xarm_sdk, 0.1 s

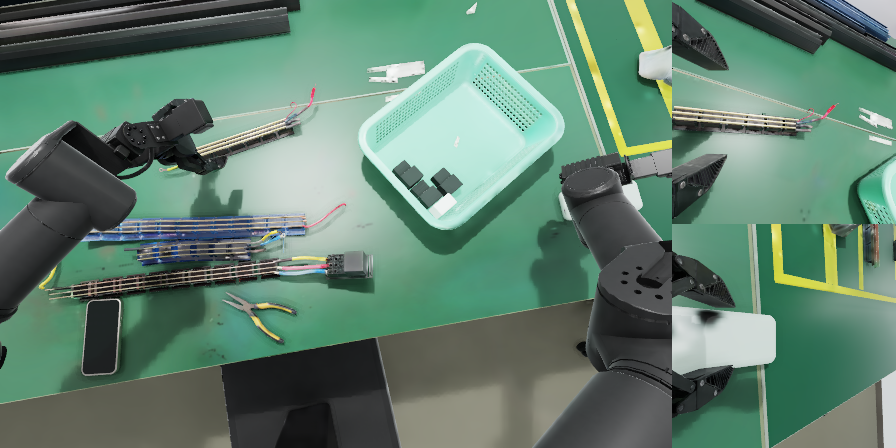R 345 -814 50, -5 -67 -74, -100 7 0, 72. L 612 35 124, 44 -39 -81, -90 -27 -36, 100. Camera 234 -161 808, 20 -4 -98, -17 -99 0
right.set_servo_cartesian([345.3, -814.3, 50.1, -179.9, -42.1, -94.1])
right.set_gripper_position(567)
left.set_servo_cartesian([611.7, 34.7, 124.1, -156.2, -27.9, -85.0])
left.set_gripper_position(791)

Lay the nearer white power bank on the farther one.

right.set_servo_cartesian([345.2, -814.3, 50.1, -179.9, -42.1, -94.1])
right.set_gripper_position(294)
left.set_servo_cartesian([611.8, 34.7, 124.0, -156.2, -27.8, -85.1])
left.set_gripper_position(784)
